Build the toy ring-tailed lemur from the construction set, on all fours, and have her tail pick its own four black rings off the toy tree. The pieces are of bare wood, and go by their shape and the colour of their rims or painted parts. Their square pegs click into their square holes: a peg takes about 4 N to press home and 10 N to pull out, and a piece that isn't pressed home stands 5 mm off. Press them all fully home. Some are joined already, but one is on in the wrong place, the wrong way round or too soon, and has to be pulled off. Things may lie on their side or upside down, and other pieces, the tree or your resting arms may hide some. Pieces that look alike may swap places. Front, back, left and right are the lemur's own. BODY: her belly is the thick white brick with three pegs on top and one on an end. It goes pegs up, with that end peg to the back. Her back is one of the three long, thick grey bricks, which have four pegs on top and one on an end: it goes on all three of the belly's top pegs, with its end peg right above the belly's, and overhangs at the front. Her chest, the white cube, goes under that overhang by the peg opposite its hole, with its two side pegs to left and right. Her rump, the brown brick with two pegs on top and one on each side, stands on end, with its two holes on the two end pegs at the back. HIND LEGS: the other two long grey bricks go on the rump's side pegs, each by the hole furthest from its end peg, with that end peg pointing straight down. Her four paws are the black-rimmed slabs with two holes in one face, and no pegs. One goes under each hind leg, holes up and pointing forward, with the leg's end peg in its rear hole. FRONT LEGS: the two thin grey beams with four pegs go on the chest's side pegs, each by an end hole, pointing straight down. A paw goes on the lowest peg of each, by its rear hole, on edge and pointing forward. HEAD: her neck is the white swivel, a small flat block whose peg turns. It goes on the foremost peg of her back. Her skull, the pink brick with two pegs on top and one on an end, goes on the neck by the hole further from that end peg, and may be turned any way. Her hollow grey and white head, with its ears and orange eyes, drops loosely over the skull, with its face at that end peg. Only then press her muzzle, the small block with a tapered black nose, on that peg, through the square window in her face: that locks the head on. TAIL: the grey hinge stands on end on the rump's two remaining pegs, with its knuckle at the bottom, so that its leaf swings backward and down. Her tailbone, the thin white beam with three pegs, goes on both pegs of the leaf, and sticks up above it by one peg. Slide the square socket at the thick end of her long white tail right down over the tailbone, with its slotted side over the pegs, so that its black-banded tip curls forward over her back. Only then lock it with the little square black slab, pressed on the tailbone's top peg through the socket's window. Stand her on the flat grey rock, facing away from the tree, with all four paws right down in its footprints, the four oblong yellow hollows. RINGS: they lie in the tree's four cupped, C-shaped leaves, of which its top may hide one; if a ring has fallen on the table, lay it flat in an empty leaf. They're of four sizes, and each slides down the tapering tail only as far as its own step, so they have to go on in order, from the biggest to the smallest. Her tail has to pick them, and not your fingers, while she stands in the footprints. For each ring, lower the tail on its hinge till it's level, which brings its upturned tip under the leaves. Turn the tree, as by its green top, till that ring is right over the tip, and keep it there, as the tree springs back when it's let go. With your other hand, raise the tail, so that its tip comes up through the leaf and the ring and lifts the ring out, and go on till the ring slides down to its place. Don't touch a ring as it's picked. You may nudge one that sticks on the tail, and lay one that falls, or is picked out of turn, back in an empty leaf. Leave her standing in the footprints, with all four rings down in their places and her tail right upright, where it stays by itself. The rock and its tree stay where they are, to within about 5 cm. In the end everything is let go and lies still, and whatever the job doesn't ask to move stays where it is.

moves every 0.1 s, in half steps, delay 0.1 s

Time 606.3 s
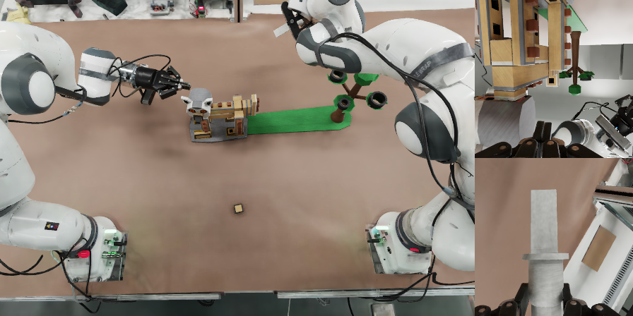C570 R555697452496579562447446565035e599612308 L459710390598500479521500598001e381619327

R388410381540450447490
R404420365541454449490
R416430352541456449490
R432444337540460451490
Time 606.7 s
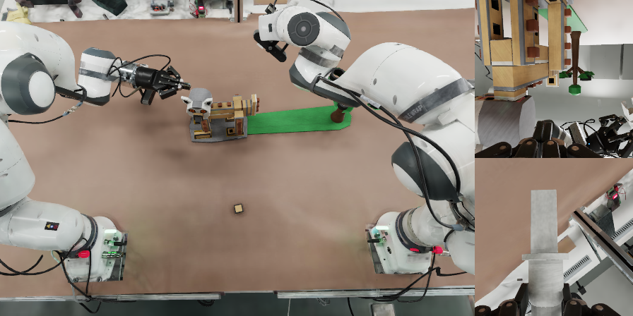C570 R534683435498563577418455534035e592609289 L459710390598500479521500598001e381619327

R440452330542464451490e490496331
R446454328544468452490e490512321
R450452329547470453490
R463458341546476456490
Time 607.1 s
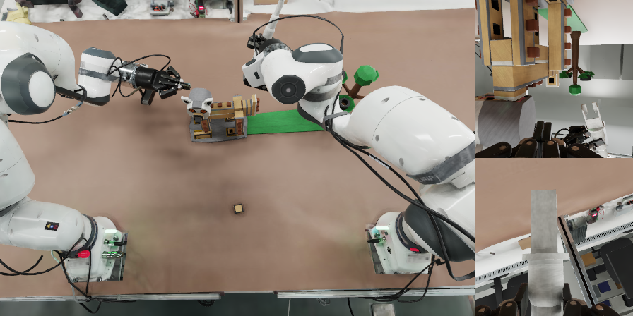C570 R521677408493549587403475506035e591608266 L459710390598500479521500598001e381619327

R473460355547480459490
R488484392541488468490
R502506425535494479490
R515520465526500489490
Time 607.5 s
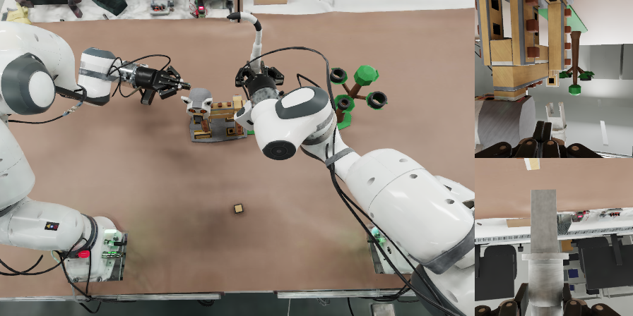C570 R512677384489535593401495490035e590613245 L459710390598500479521500598001e381619327

R520526491518502496490
R518516504512502498490
R514506508509500501490
R510496511505500502490
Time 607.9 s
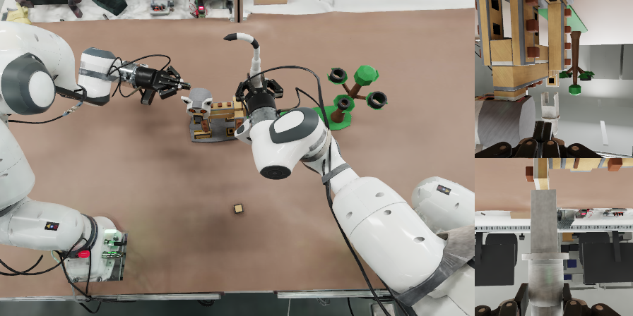C570 R513682380491529595400501490035e587621236 L459710390598500479521500598001e381619327

R508490510
R507488508
R506488506
R506488504
